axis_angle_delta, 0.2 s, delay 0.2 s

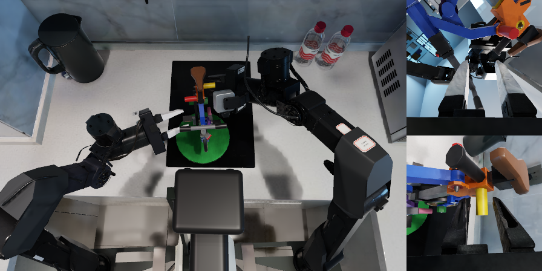R 419 -51 320, 43 80 -42, 67 3 74, 29. L 330 33 307, 33 -94 3, 74 28 61, 28. Camera 74 -20 929, 32 0 -95, -4 -100 -1

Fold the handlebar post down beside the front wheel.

right position: 0.9 -9.6 -2.6; rotation: 0.14 0.56 -0.82 24.1; gripper: 2.9
left position: -4.0 -1.7 0.4; rotation: -0.41 0.90 -0.15 26.3; gripper: 2.9
